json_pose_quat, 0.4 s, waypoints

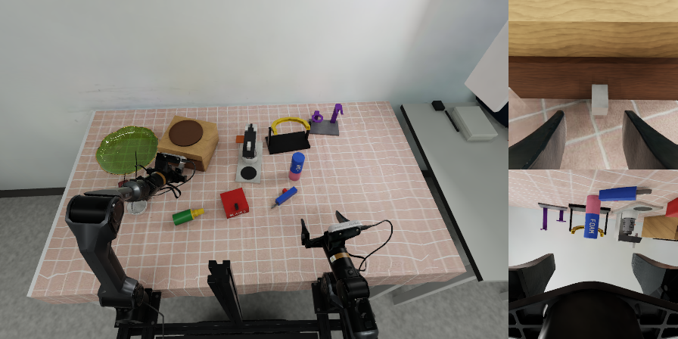R 179 -267 155, 96 12 -27, -15 98 -10, 102. L 452 217 57, 73 -22 -65, -30 -95 0, 40. Camera -158 -44 950, 55 -3 -83, -6 -100 0
{"right": {"position": [0.179, -0.267, 0.155], "rotation": [0.606, -0.090, 0.791, 0.008], "gripper": 0.102}, "left": {"position": [0.452, 0.217, 0.057], "rotation": [0.061, 0.897, -0.138, 0.415], "gripper": 0.040}}

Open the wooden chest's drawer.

{"right": {"position": [0.186, -0.247, 0.156], "rotation": [0.519, -0.091, 0.847, 0.068], "gripper": 0.046}, "left": {"position": [0.465, 0.212, 0.045], "rotation": [0.062, 0.897, -0.138, 0.415]}}
